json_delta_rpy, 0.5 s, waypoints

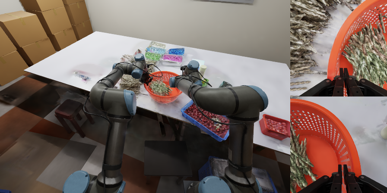R 817 -303 826, 41 2 -91, -1 -100 -3, 7. L 818 7 817, 16 -22 -96, 1 -97 23, 4. Camera -109 -2 1603, 70 2 -72, 4 -100 0

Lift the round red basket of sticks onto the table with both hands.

{"right": {"position": {"x": 2.0, "y": 2.7, "z": -5.2}, "rotation": {"roll": -0.1, "pitch": 0.0, "yaw": 0.1}, "grip": 0.00}, "left": {"position": {"x": 4.0, "y": 2.2, "z": -2.4}, "rotation": {"roll": -0.1, "pitch": -0.4, "yaw": 0.1}, "grip": 0.00}}
